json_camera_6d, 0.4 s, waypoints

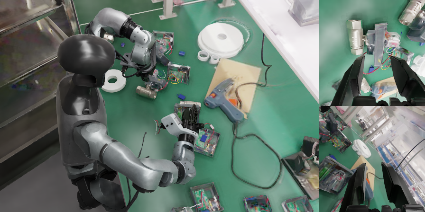R 102 10 970, 19 -81 55, 64 -33 -69, 23. L -38 -117 1140, 13 27 95, 37 -91 20, 40. Camera 972, 0 -58 -82
{"right": {"position": [0.102, 0.010, 0.970], "rotation": [-0.742, -0.485, -0.462, 0.644, -0.326, -0.692], "gripper": 0.023}, "left": {"position": [-0.038, -0.117, 1.140], "rotation": [-0.919, -0.327, 0.220, 0.371, -0.907, 0.202], "gripper": 0.040}}

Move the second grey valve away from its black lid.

{"right": {"position": [0.129, -0.020, 0.932], "rotation": [-0.515, -0.328, -0.792, 0.813, 0.104, -0.573], "gripper": 0.023}, "left": {"position": [-0.038, -0.117, 1.140], "rotation": [-0.919, -0.325, 0.221, 0.370, -0.907, 0.203], "gripper": 0.040}}
